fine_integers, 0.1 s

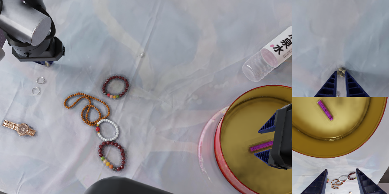R 354 -189 193, -2 26 -97, -100 -8 0, 48. L 440 361 13, 10 3 -99, 34 -94 1, 15. Camera 104 -22 1092, 29 9 -95, 31 -95 0
35363,-18925,19279,-21665,19993,2895,4765,43977,36097,1298,-30802,-5378,-1632,1492

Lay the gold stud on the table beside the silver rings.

35359,-18939,19284,-21666,19986,2887,4840,44060,36119,1520,-30777,-5370,-1661,3046
